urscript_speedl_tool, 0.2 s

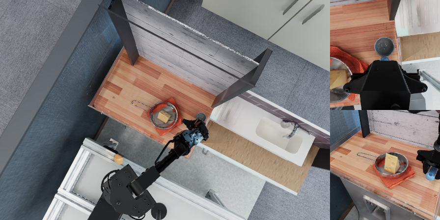R 101 861 19, 9 99 15, 82 1 -58, 22. Camera 902, 0 100 9, 100 0 0

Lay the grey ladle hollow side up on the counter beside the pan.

speedl(in_tool([0.000, 0.001, 0.001, 0.00, -0.01, 0.00]), a=5)
rq_move(218)
